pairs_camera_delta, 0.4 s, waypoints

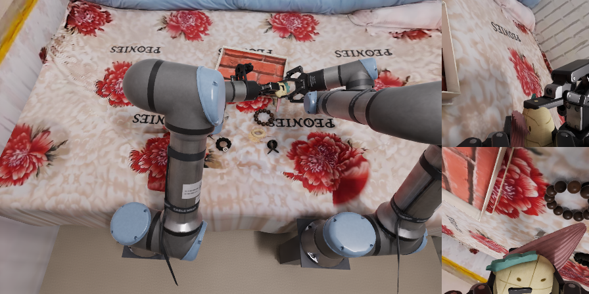R 233 -224 988, -84 11 53, 12 99 -1, 54. L 228 -228 995, 90 -13 41, 41 -3 -91, 36. Camera 932, 0 -46 -89

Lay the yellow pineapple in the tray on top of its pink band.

R: position x=+10 y=-15 z=+14 rotation rx=-0.2 ry=+5.3 rz=-3.3 grip=-14 | L: position x=-55 y=+40 z=-22 rotation rx=+2.9 ry=-8.3 rz=+4.9 grip=+23
